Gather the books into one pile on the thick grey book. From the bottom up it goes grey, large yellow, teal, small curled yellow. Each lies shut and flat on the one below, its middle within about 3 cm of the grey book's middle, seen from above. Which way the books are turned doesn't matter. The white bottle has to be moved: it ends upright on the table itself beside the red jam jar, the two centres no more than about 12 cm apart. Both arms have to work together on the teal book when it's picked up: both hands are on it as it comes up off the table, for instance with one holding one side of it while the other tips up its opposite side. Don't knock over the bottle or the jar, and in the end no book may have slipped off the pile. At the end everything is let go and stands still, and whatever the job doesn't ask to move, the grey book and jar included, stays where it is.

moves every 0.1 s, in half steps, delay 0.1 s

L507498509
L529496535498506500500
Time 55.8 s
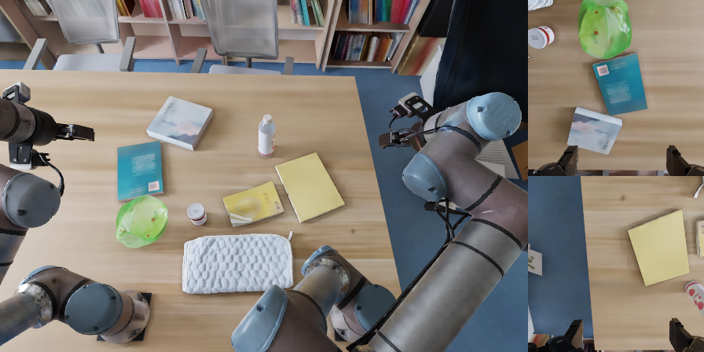C560 R590659368498588547400499497088 L383655364502587550400501502088

L563494575498512502500
L608492621496520501500
L660498665494528501500
L713512702491536503500
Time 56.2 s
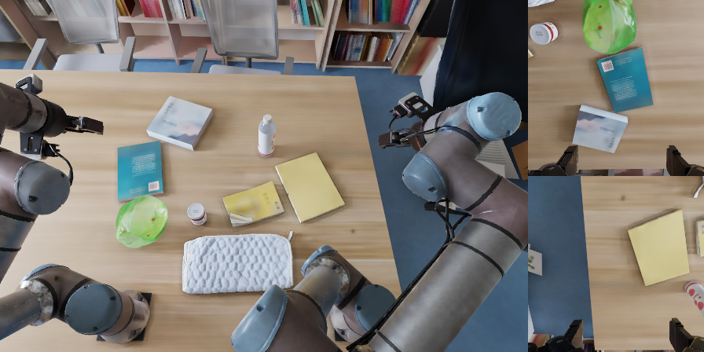C560 R590659368498588547400499497088 L390655372504587549400501506088

L680514664494530501500
L721536679493534503500
L668532628496524501500
L717554648493530503500
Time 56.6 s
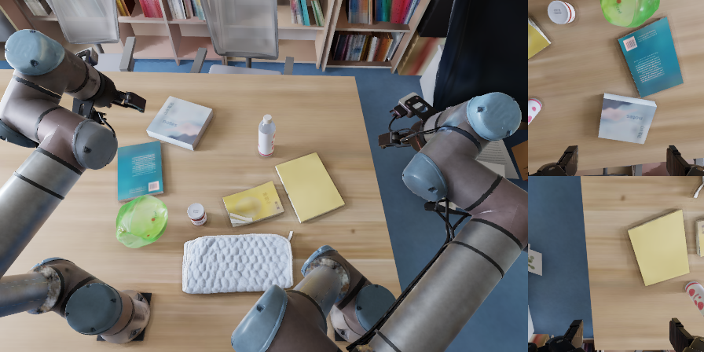C560 R590659368498588547400499497088 L412657393509589545402501519088

L669546610496524501500
L727574629493530503500
L677562597496524501500
L734592610493530503500
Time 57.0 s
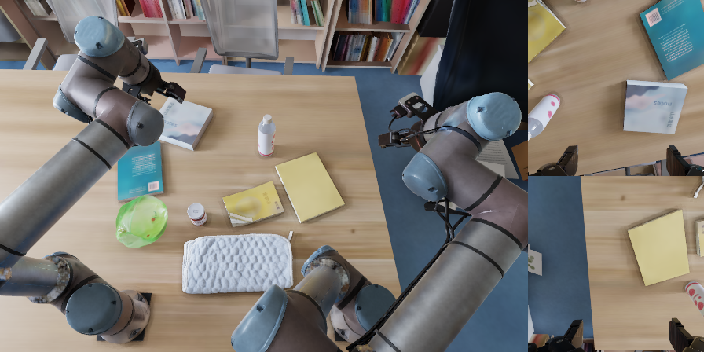C560 R590659368498588547400499497088 L435663409513590542405500530088

L681576581496522501500
L731608587493528503500
L678586565496520501500
L718616565495526503500
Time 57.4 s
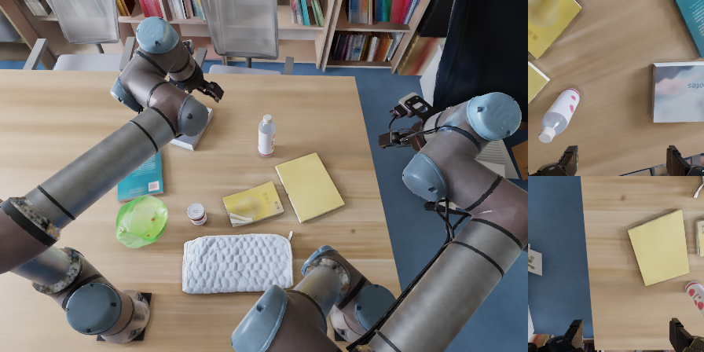C560 R590659368498588547400499497088 L460673420517591538408500540088

L740636558495528503500
L698614544495524503500
L701624534495524503500
L677616522496520501500
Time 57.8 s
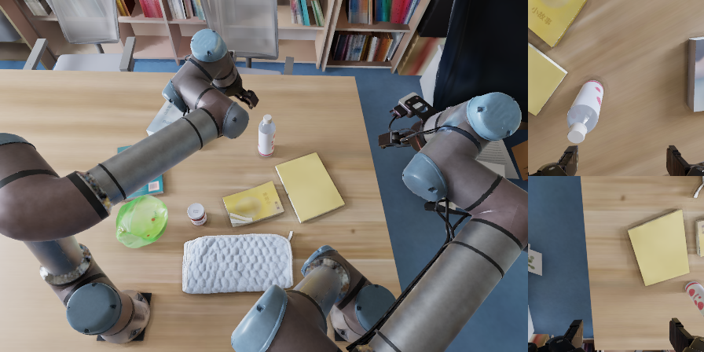C560 R590659368498588547400499497088 L486687427519592534413500549088

L646598513498516502500
L602570508498512502500
L564542504500508500500
L534522501
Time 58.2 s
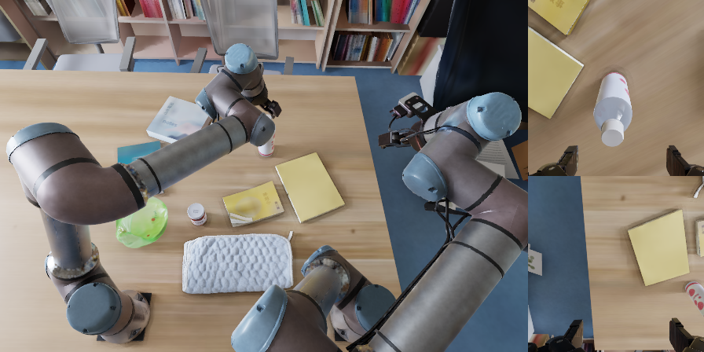C560 R590659368498588547400499497088 L503699429521593531417500555088

L518510501
L510506502
L506502501
hold
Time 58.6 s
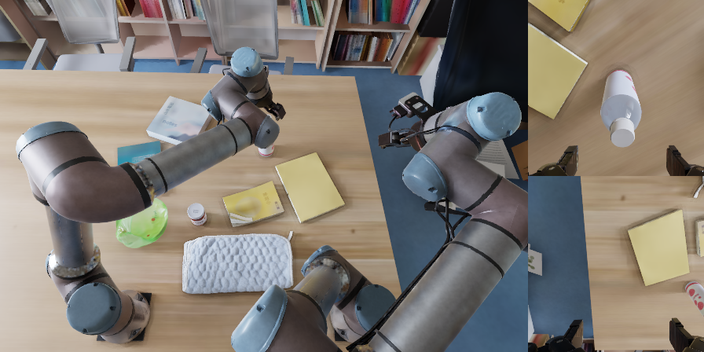C560 R590659368498588547400499497088 L506701430521593531417500556088

hold
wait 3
L498508500
L498516500
L498522502
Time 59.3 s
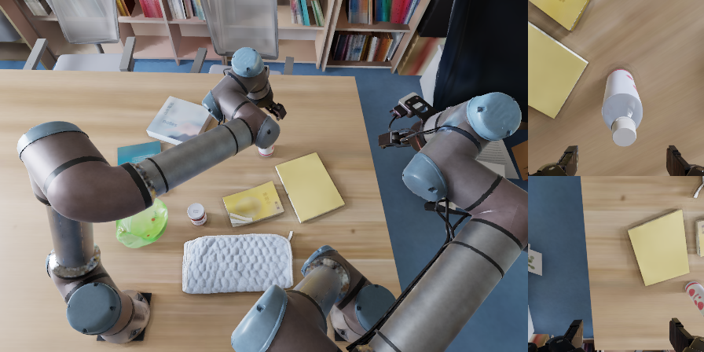C560 R590659368498588547400499497088 L507701430522593531418500557088

L496526501
L498526502
L496524501
L498522502
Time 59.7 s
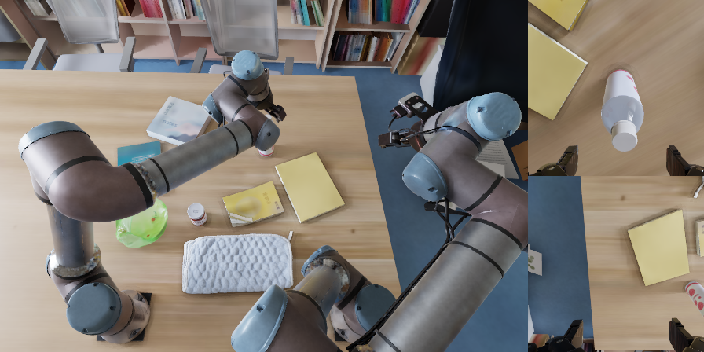C560 R590659368498588547400499497088 L507703430522592531418500557088

L498520502
L498520502
L496518501
L496518499
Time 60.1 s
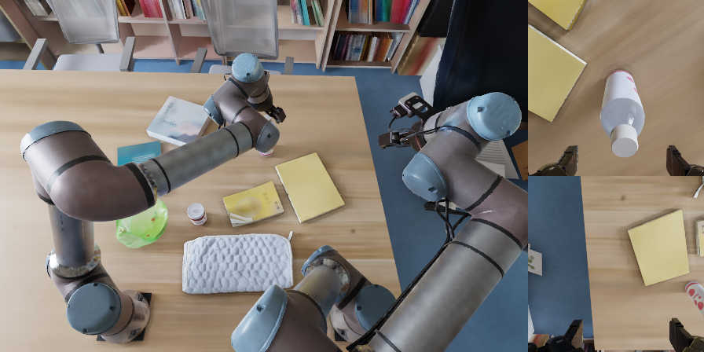C560 R590659368498588547400499497088 L507705430522592531418500557088

L496516499
L498514500
L498514500
L498512502
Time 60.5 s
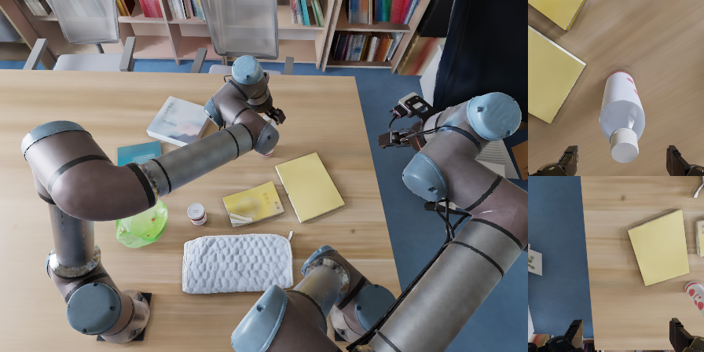C560 R590659368498588547400499497088 L507707430522592531418500557088

L498512502
L498512502
L496512501
L496512499
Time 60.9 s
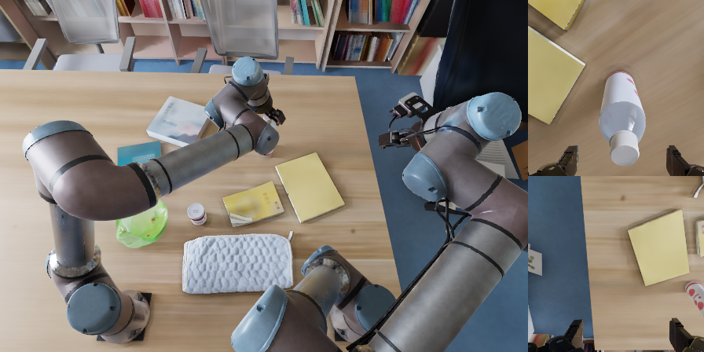C560 R590659368498588547400499497088 L507708430522592531418500557088

L496512499
L498510500
L498510500
L498510500
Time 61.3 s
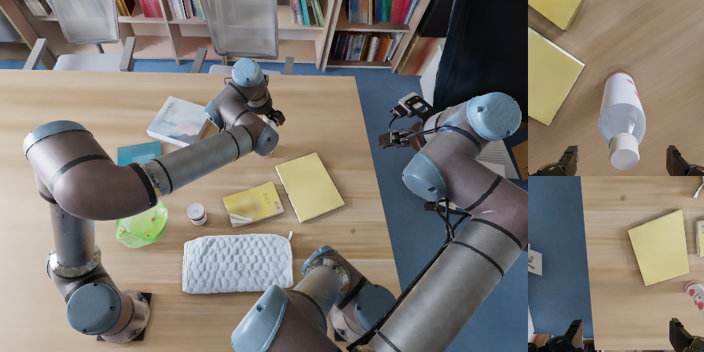C560 R590659368498588547400499497088 L507709430522592531418500557088

L498510500
L498508500
L498506500
L498506500
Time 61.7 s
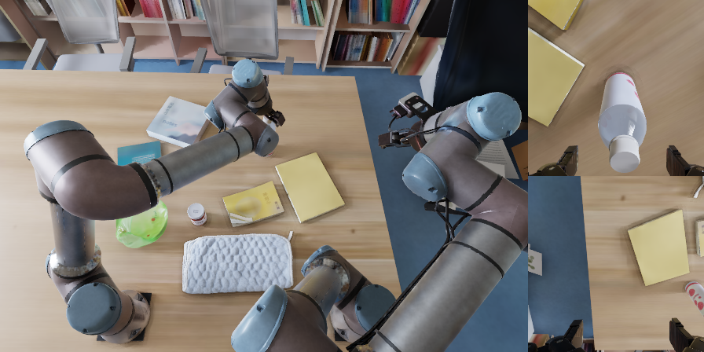C560 R590659368498588547400499497088 L507710430522592531418500557088

L498504500
L498504500
hold
hold
hold
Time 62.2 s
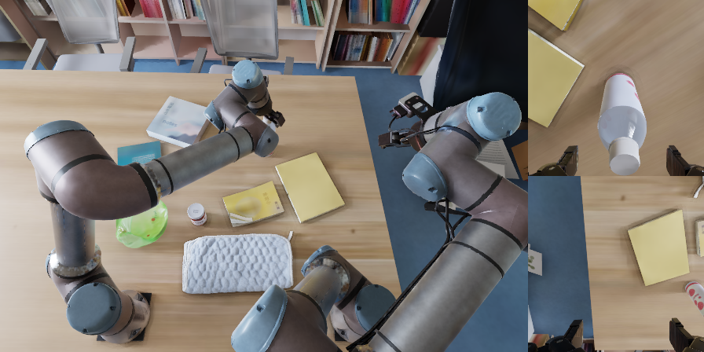C560 R590659368498588547400499497088 L506711430521593531418500557088

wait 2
L500498500500500500460
L500498500500500500460
L500498500500500500460
hold
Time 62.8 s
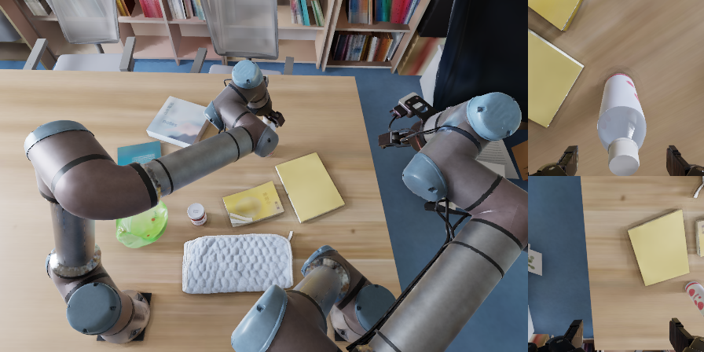C560 R590659368498588547400499497088 L506711430521593531418500557088

L500498500500500500460
L500498500500500500460
L500498500500500500460
L500498500500500500460
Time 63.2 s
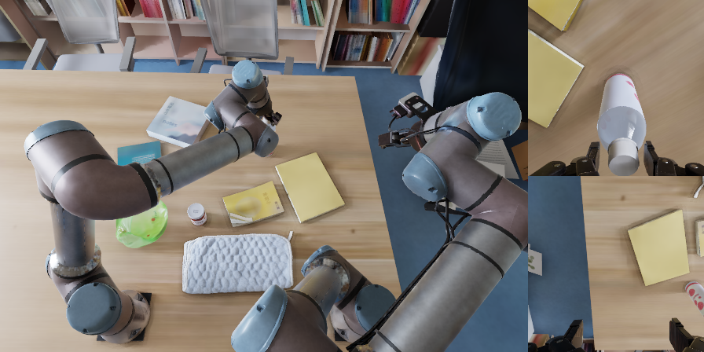C560 R590659368498588547400499497088 L506711430521593531418500557046

L500500500500500500460
L500500500500500500467
L500500500500500500467
L500500500500500500467
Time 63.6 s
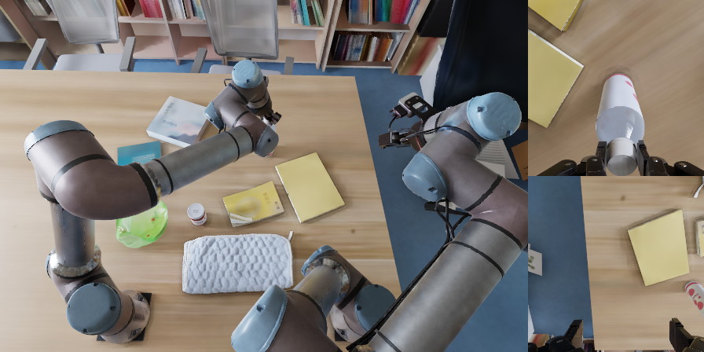C560 R590659368498588547400499497088 L506711430521593531418500557033

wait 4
L500486500
L500472500
L500450500
L500430502500500500468
L500424502500500500468
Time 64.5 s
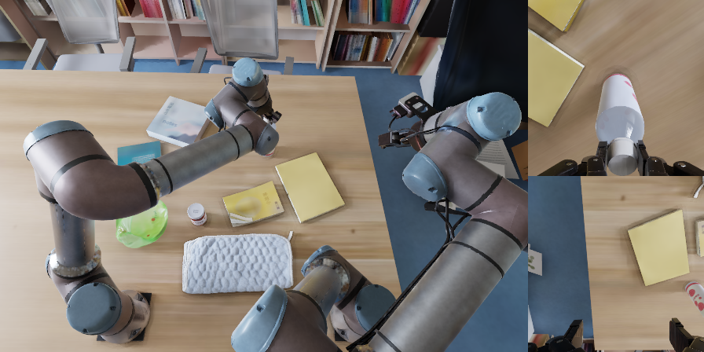C560 R590659368498588547400499497088 L506708430521593531418500557032

L500426500500500500468
L500444500
L500462500
L500476500
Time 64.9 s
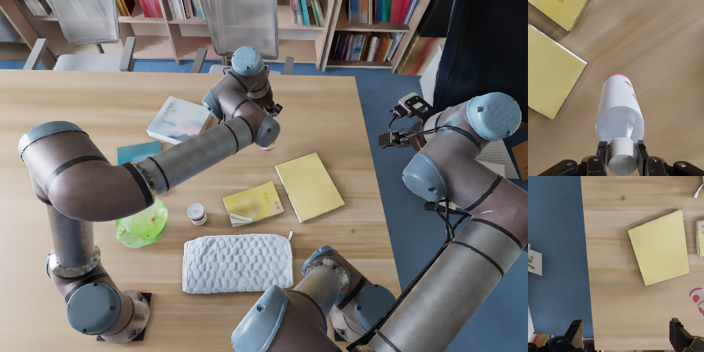C560 R590659368498588547400499497088 L506700430521593531418500557032

L500486500
L500492500
hold
hold
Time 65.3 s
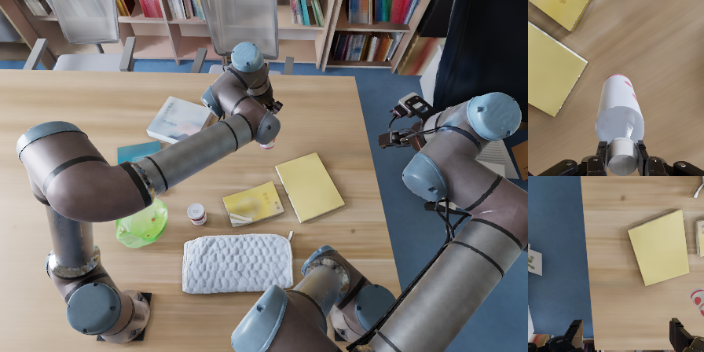C560 R590659368498588547400499497088 L506698430521593531418500557032

hold
L500504500
L500504500
L500504500
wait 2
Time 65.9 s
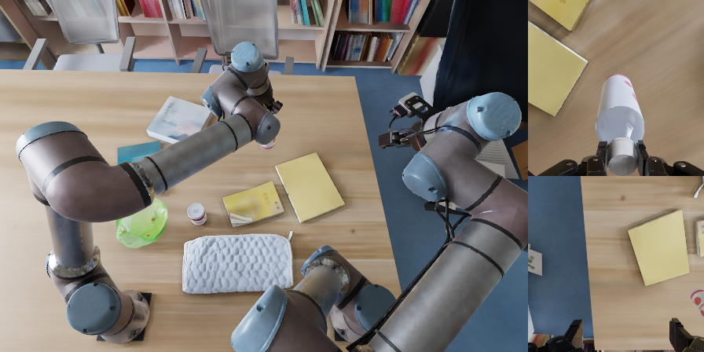C560 R590659368498588547400499497088 L506698430521593531418500557032

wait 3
L493498495
L473490479500496500490
L442478456500494500490
L404464428500490500490
L364460397500486500490
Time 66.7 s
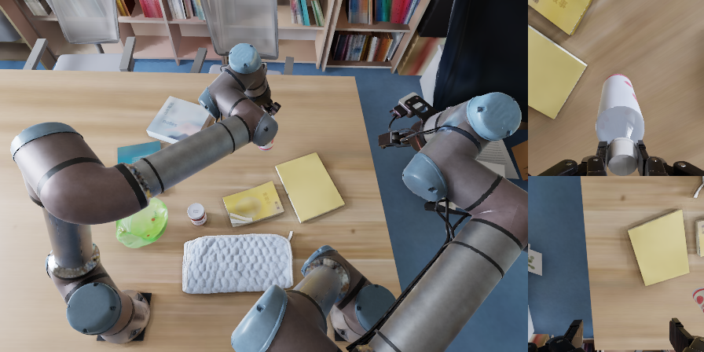C560 R590659368498588547400499497088 L503697428521593531417500556032

L328462369500482500490
L300472345500480500490
L340482375500484500490
L325496363500482500490
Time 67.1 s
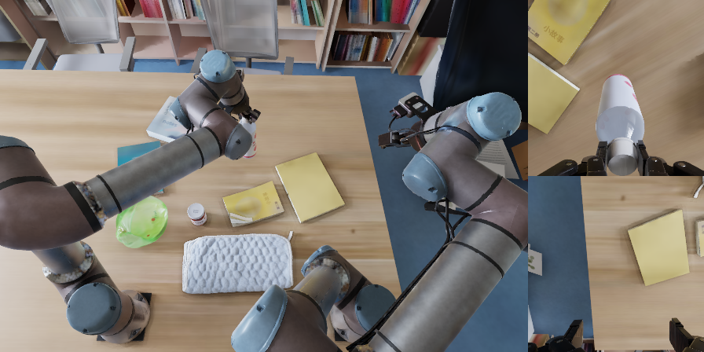C560 R590659368498588547400499497088 L485693414518593532414500550032

L317514351500482500490
L299532336500480498490
L341530369500484498490
L339544367500484498490
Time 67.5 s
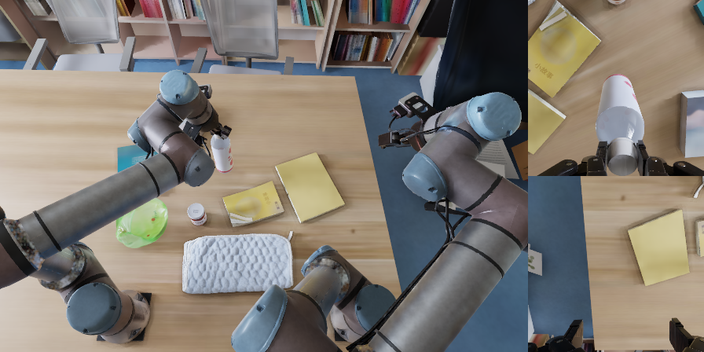C560 R590659368498588547400499497088 L463693396516593533410500544032

L348554373500484500490
L352562375500484500490
L368564390502486500490
L398554415502488500490
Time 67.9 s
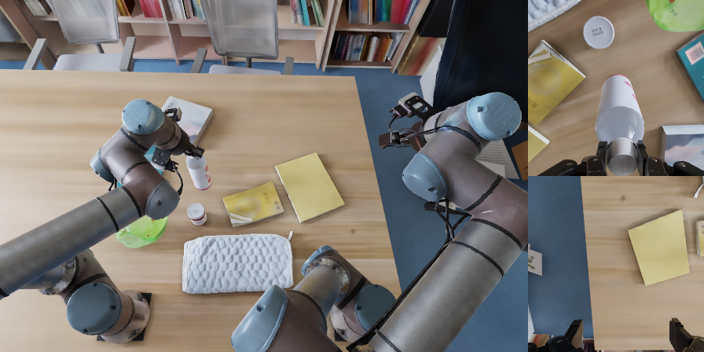C560 R590659368498588547400499497088 L445699381514593534408500538032

L432538445502492500490
L461522467
L480512483
L491506493
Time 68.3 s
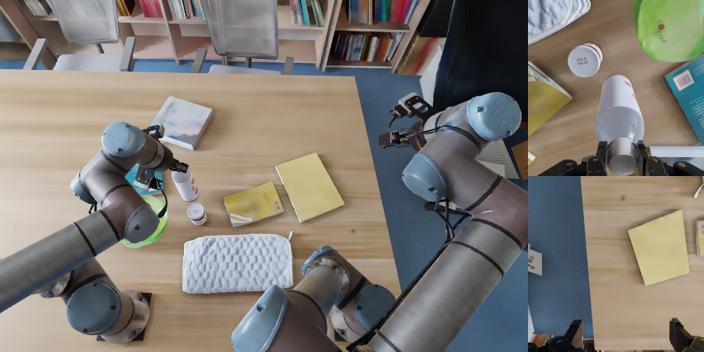C560 R590659368498588547400499497088 L435704373513593535406500535032

L496502497
hold
hold
hold
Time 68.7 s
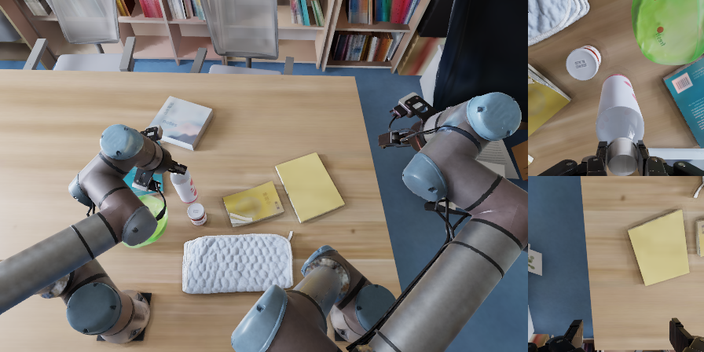C560 R590659368498588547400499497088 L434705372513593535406500534032

L500504500
L500508500
L500512500
L500514500
L500514500
L500514500
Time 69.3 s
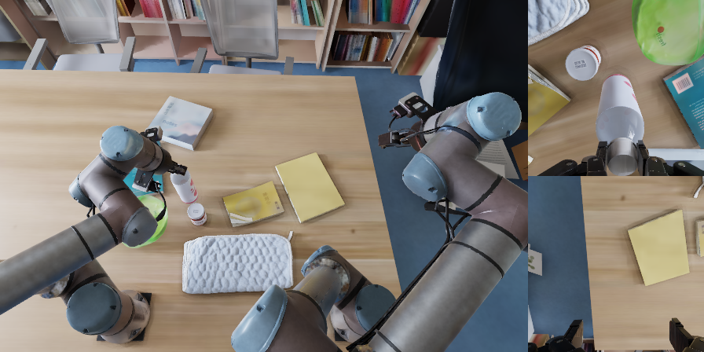C560 R590659368498588547400499497088 L434706372513593536406500534032

L502512500
L502512500
L502512500
L500510500
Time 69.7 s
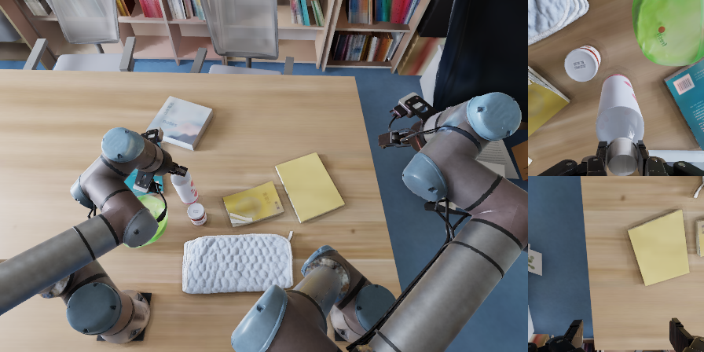C560 R590659368498588547400499497088 L434707372513593536406500534032

L500510500
L500508500
L500510500
L500510500
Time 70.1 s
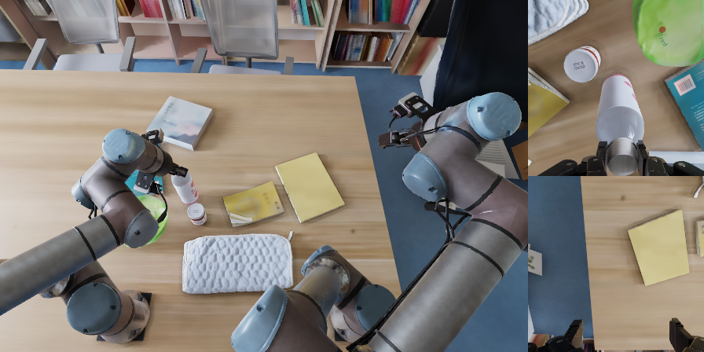C560 R590659368498588547400499497088 L434708372513593536406500534032

L500508500
L500508500
L500508500
L500508500
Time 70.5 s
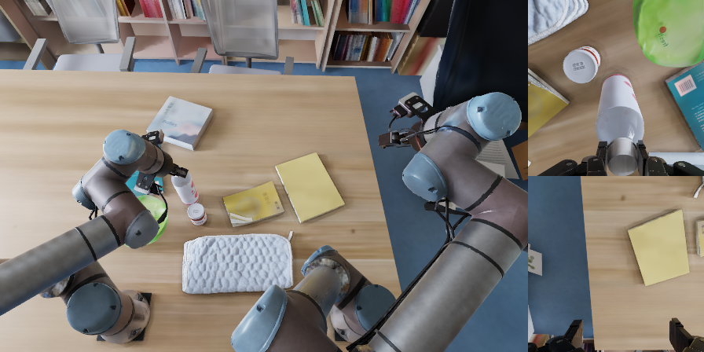C560 R590659368498588547400499497088 L434709372513593536406500534032

L500508500
L500508502
L500506502
L500504502
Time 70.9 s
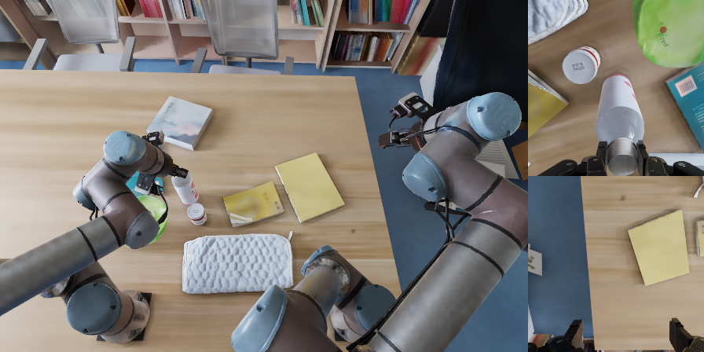C560 R590659368498588547400499497088 L434710372513593536406500534032

hold
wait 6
L502500500
L502502500
L502502500500500500540
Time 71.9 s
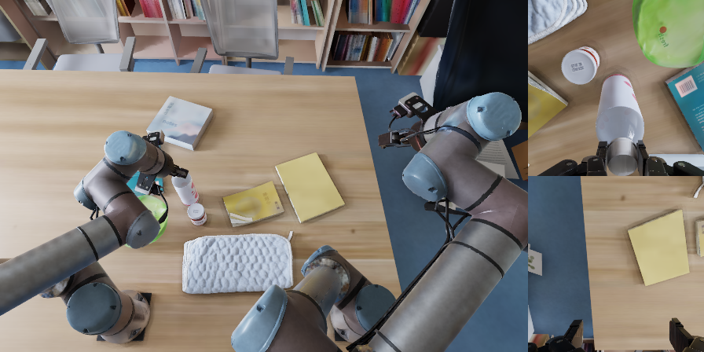C560 R590659368498588547400499497088 L434710372513593535406500534032

L502502500500500500540
L500502498500500500540
L500502498500500500540
L500502498500500500540
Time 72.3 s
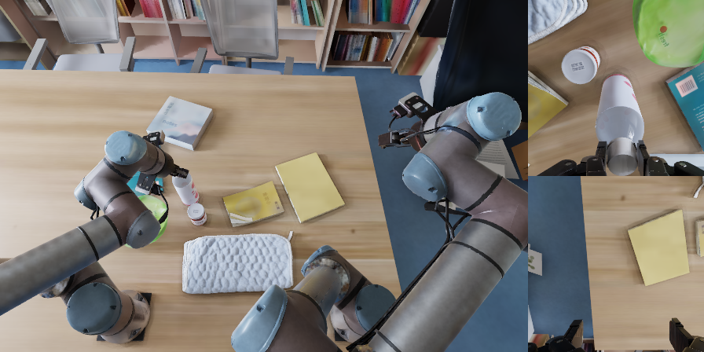C560 R590659368498588547400499497088 L434711372513593535406500534041

L498502498498500500538
L498500500500500500524
L498500500500500500516
L498500500500500500515
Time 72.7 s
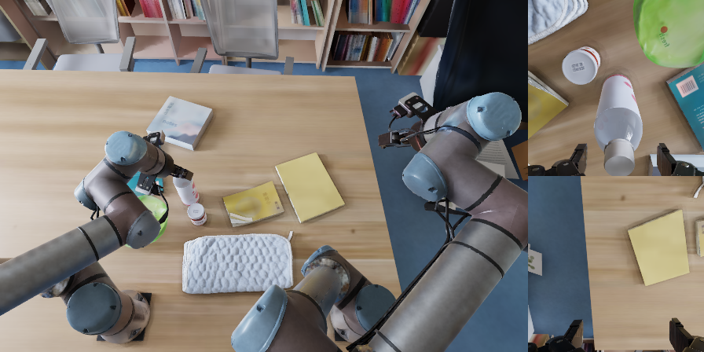C560 R590659368498588547400499497088 L434711372513593535406500534076

L500500500500500500508
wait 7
L500486500
L500470500
L500452500
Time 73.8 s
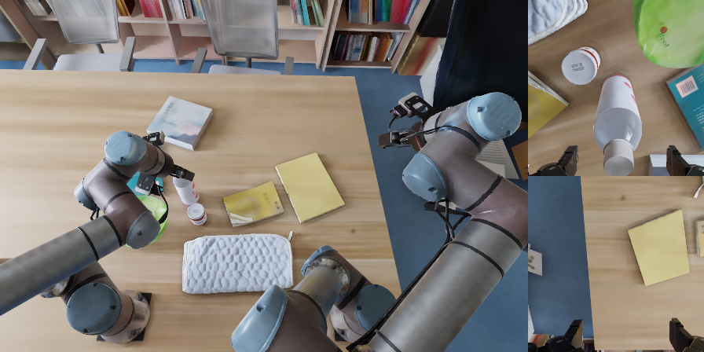C560 R590659368498588547400499497088 L434711372513593535406500534088

L500436500
L500434500500500500479
L500436500500500500479
L500452500500500500479
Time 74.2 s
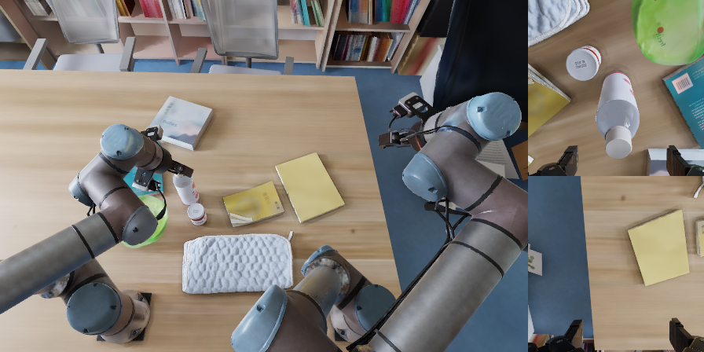C560 R590659368498588547400499497088 L434704372513593535406500534088

L500466500
L500480500500500500486
L500488500
L500494500
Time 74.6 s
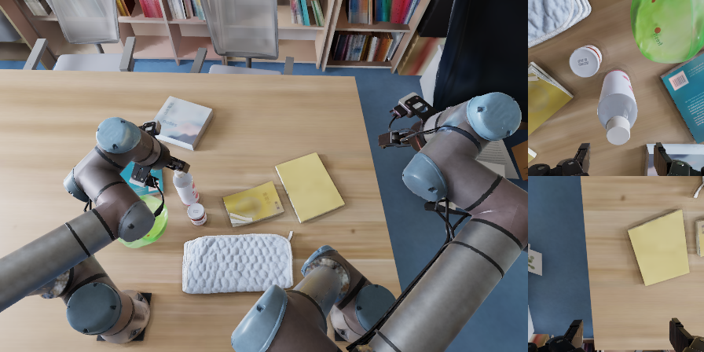C560 R590659368498588547400499497088 L434700372512593535406500534066

L500496500
hold
hold
hold
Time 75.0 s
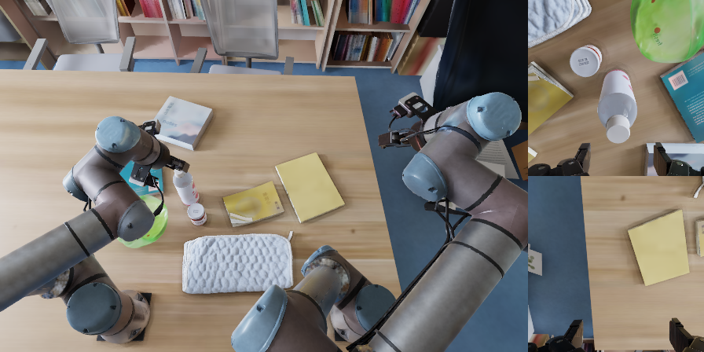C560 R590659368498588547400499497088 L434699372512593535406500534066

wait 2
R500504502
R501512506499504504500
R500528512499510506500
R501546520496516512500
R498568528496524515500
R495588534495530519500
R490608539492536523500
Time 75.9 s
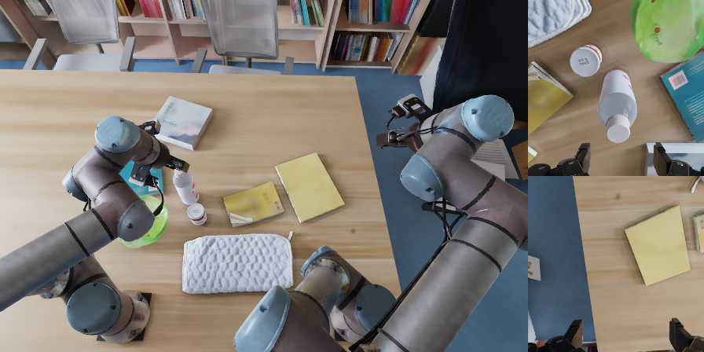C560 R590664370497588547400495503088 L434699372512593535406500534066

R483624542492542527500
R477640541489546531500
R468654537489550533500
R458666532488554535500
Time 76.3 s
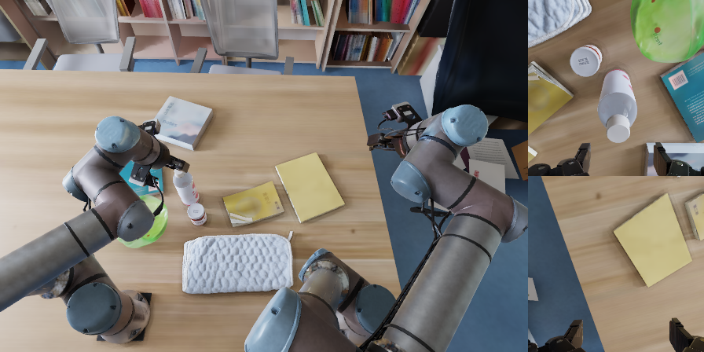C560 R589678375495590544403485520088 L434699372513593535406500534066

R448674524486558534500
R439678515486560534500
R430680505484562534500
R424678494485562532500
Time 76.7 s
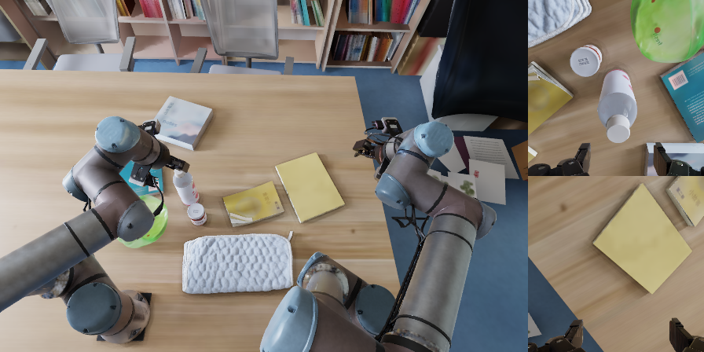C560 R584695378492591542412474540088 L434699372512593535406500534066

R420674481483560532500
R418666471483560530500
R417658461483558528500
R420646453484556526500
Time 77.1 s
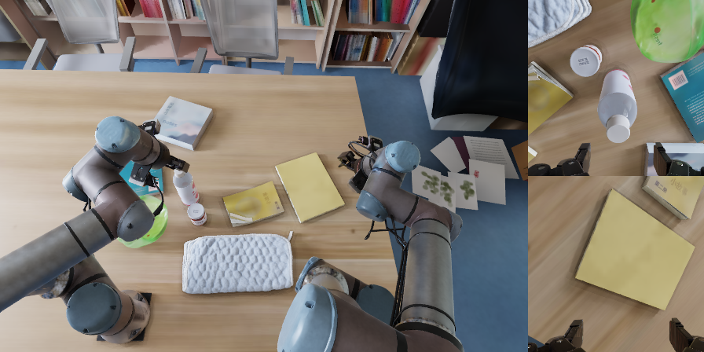C560 R574719377490592537432466565088 L434699372512593535406500534066

R423632449486552522500
R430618446487548520500
R437600448489542518500
R447584451490536515500
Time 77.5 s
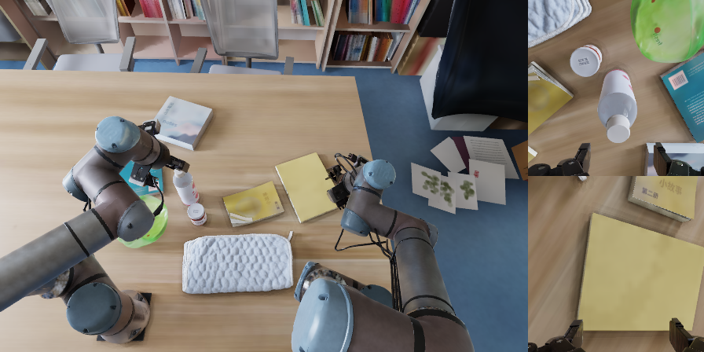C560 R565736371488593534451465580088 L434699372512593535406500534066

R458566459492528511500
R469546469495520507500
R481530479495512505500
R488516488497506504500
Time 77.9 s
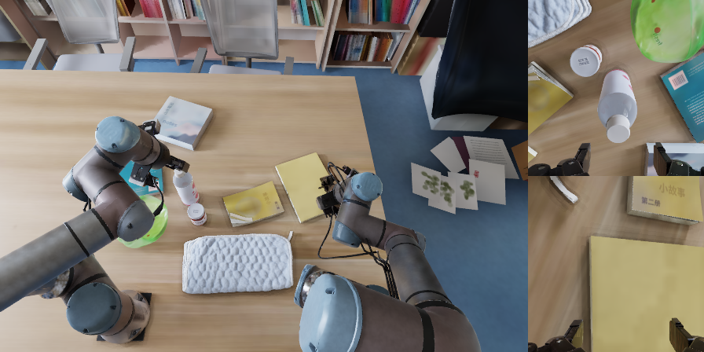C560 R559744366488594532464466587088 L434699372512593535406500534066

R493508493
R497504495
hold
hold
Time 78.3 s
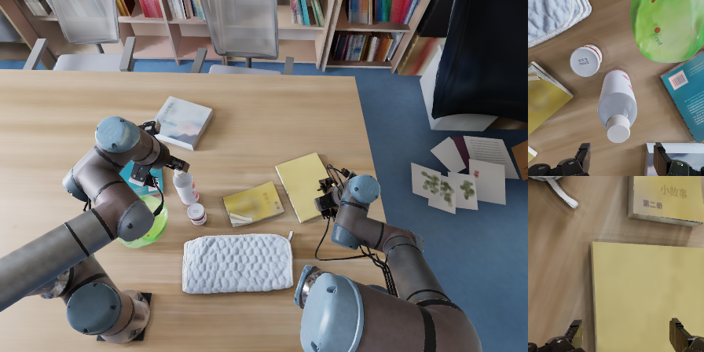C560 R558745365487594532466466588088 L434699372512593535406500534066

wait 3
L504498503
L517494509498504500500
L539486520494510501500
L566478533489516502500
L594472547485524506500
L622472562481530507500
L648474574477536506500
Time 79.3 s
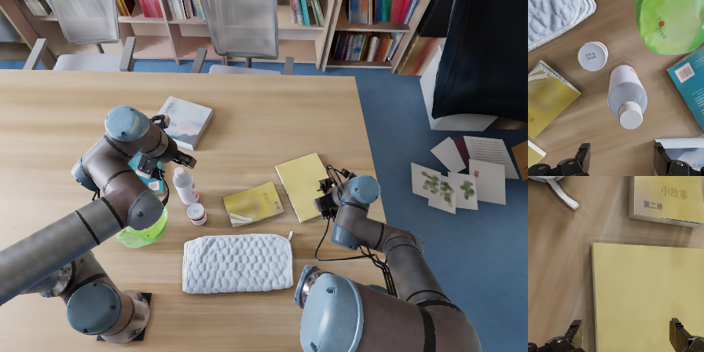C560 R558746365487594532466466588088 L441697375513594531408500540066

L675482586474542508500
L693494596471546505500
L711510602469548505500
L724530606465550505500
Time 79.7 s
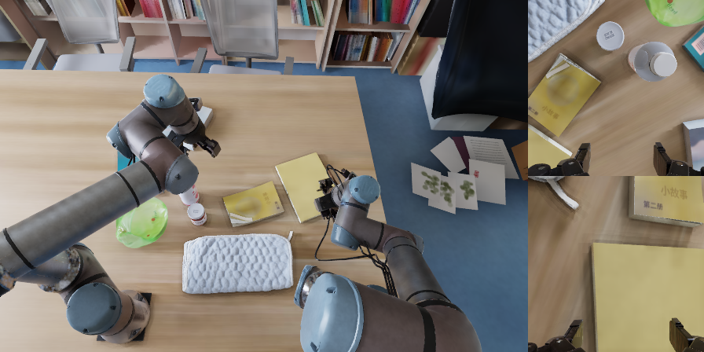C560 R558746365487594532466466588088 L461694385514597518416502554066

L732552606463552502500
L679548581471540502500
L678566577472542500500
L678584575472542498500
